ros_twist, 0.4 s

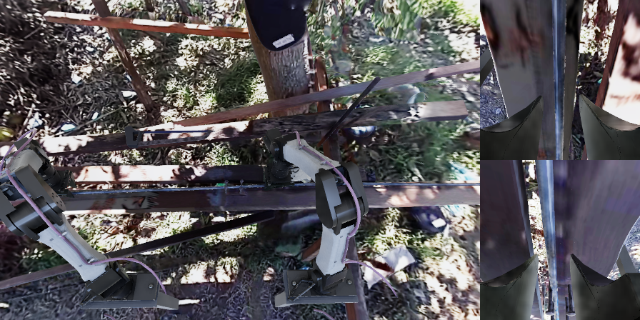R 334 -161 800, -1 -3 -100, -100 -2 1, 33. L 320 563 783, 2 22 -97, 100 6 4, 37. Camera -96 -25 1648, 53 -4 -84, -2 -100 3

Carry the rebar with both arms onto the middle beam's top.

right_twist: {linear: {x: 0.002, y: 0.001, z: -0.025}, angular: {x: 0.00, y: 0.00, z: 0.00}}
right_gripper: {position: 0.032}
left_twist: {linear: {x: 0.001, y: 0.003, z: -0.025}, angular: {x: 0.00, y: -0.01, z: 0.00}}
left_gripper: {position: 0.037}
